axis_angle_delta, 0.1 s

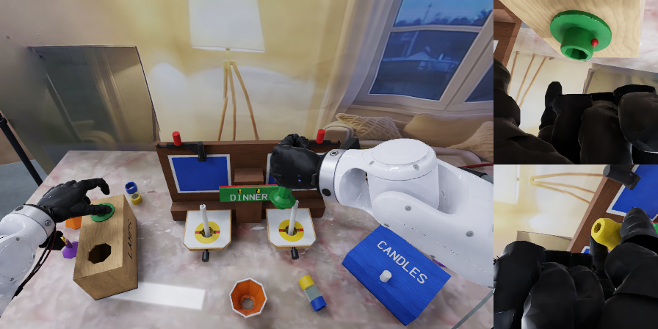R 484 -91 340, 67 -21 -71, -38 -92 -8, 18, tips -11 -134 178, -10 -166 180, -18 -134 104, -4 -136 98, 14 -135 95. L 489 362 182, 37 -79 -49, 91 42 0, 43, tips 0 125 198, 4 181 187, 1 131 108, 14 131 99, 30 132 94. Camera 84 -9 723, 71 2 -70, 3 -100 0

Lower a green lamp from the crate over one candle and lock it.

right position: 0.5 -1.2 -0.7; rotation: -0.61 -0.78 0.15 6.5; gripper: 0.0; thumb: 0.0 0.0 0.0
left position: 0.0 0.0 0.0; rotation: -0.12 0.96 -0.26 0.1; gripper: 4.6; thumb: 0.0 0.0 0.0; index: 0.0 0.0 0.0
